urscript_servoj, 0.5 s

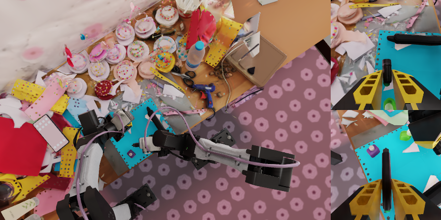R joints 42 66 14 2 -13 -14, 169 -6 44, 31 59 -75, 88 -48 -2, 18. L joints -15 106 55 -24 39 65, 307 23 43, 3 -65 -76, -100 -8 3, 18. Camera 182 -89 899, 8 -6 -99, -57 -82 0
servoj([0.7342, 1.1545, 0.2520, 0.0273, -0.2288, -0.2438]) # right
rq_move(205) # right
servoj([-0.2570, 1.8481, 0.9598, -0.4269, 0.6774, 1.1322]) # left
rq_move(206) # left

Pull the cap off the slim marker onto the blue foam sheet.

servoj([0.7755, 1.2969, 0.1909, 0.2798, -0.1381, -0.1489]) # right
rq_move(255) # right
servoj([-0.2754, 1.8906, 0.9285, -0.3184, 0.6553, 1.0923]) # left
rq_move(255) # left
